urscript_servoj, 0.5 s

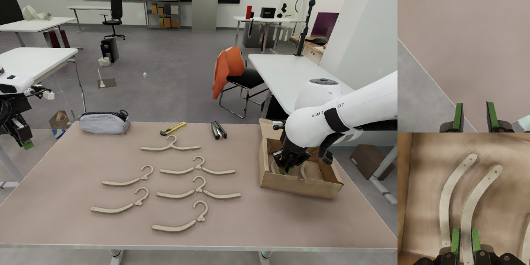R joints 26 -10 -15 -150 -4 142 11, 419 -328 39, 1 1 -100, 9 -100 -1, 11. L joints -25 -37 34 -144 22 111 29, 374 506 182, 0 0 -100, -51 -86 0, 29. Camera -75 4 577, 80 -2 -60, 0 -100 3
servoj([0.4476, -0.1715, -0.2664, -2.6236, -0.0652, 2.4760, 0.1898]) # right
rq_move(220) # right
servoj([-0.4337, -0.6543, 0.5961, -2.5138, 0.3829, 1.9426, 0.5065]) # left
rq_move(164) # left

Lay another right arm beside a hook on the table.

servoj([0.5196, -0.4412, -0.2085, -2.5931, -0.1156, 2.1730, 0.0031]) # right
rq_move(255) # right
rq_move(165) # left
